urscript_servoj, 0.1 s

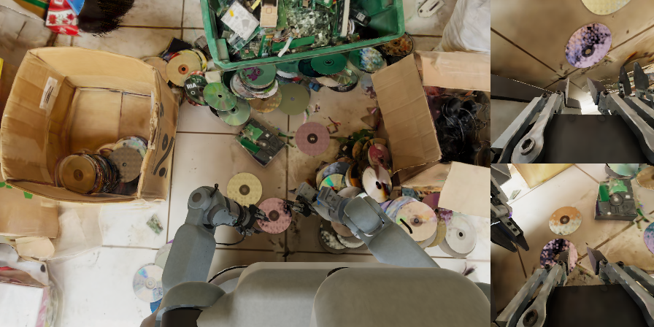R joints -77 62 -5 99 -2 -31 -27, 260 2 79, 24 57 -78, 85 -52 -12, 33. L joints 85 -71 -21 -103 -132 29 -78, 166 76 92, -16 -54 -82, 82 -54 19, 35. Camera 136 131 1347, 18 1 -98, 0 -100 -1
servoj([-1.3379, 1.0786, -0.0814, 1.7338, -0.0263, -0.5380, -0.4720]) # right
rq_move(171) # right
servoj([1.4763, -1.2435, -0.3605, -1.7914, -2.3116, 0.5120, -1.3700]) # left
rq_move(166) # left

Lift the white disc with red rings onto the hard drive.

servoj([-1.3007, 1.1126, -0.1219, 1.6344, -0.0464, -0.4985, -0.4797]) # right
rq_move(180) # right
servoj([1.4347, -1.2274, -0.3097, -1.6235, -2.3531, 0.5067, -1.2951]) # left
rq_move(178) # left
